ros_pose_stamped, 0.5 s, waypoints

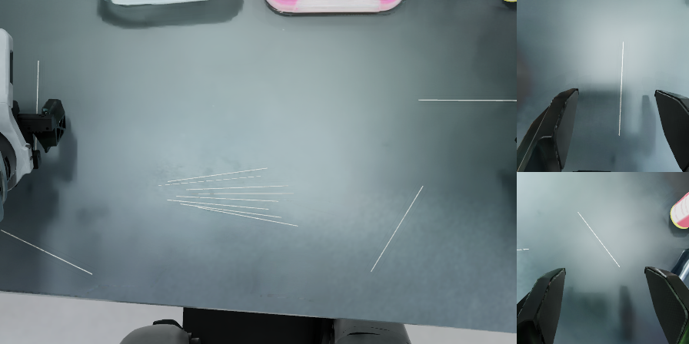R 264 -233 87, 32 48 -81, 82 -58 -2, 57. L 258 204 39, 49 2 -87, 4 -100 -1, 57. Camera 150 6 717, 9 -1 -100, 3 -100 1
right_pose: {position: {x: 0.2640, y: -0.2328, z: 0.0871}, orientation: {x: -0.847, y: -0.435, z: -0.267, w: 0.147}}
right_gripper: {position: 0.0571}
left_pose: {position: {x: 0.2582, y: 0.2041, z: 0.0391}, orientation: {x: -0.968, y: -0.017, z: -0.252, w: 0.008}}
left_gripper: {position: 0.0574}

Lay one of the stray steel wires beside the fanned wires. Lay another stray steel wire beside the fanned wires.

right_pose: {position: {x: 0.2770, y: -0.2106, z: 0.0622}, orientation: {x: -0.780, y: -0.590, z: -0.162, w: 0.131}}
right_gripper: {position: 0.0556}
left_pose: {position: {x: 0.2578, y: 0.2007, z: 0.0387}, orientation: {x: -0.967, y: -0.015, z: -0.253, w: 0.002}}
left_gripper: {position: 0.0564}
